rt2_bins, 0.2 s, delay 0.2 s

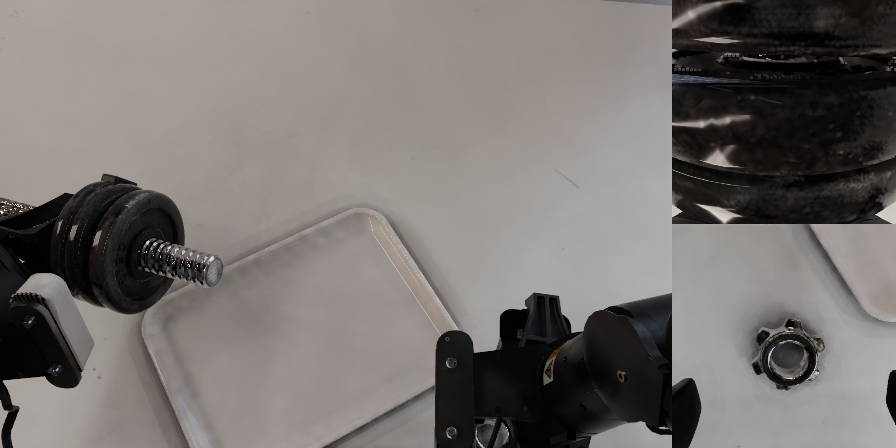R 246 -141 66, 5 15 -99, 100 2 5, 99. L 343 219 150, 90 -32 -29, -35 -15 -92, 23. Camera 92 -18 647, 48 5 -88, 11 -99 0

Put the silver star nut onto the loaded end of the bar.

0 128 128 128 128 128 128 0 128 128 128 128 128 128 255
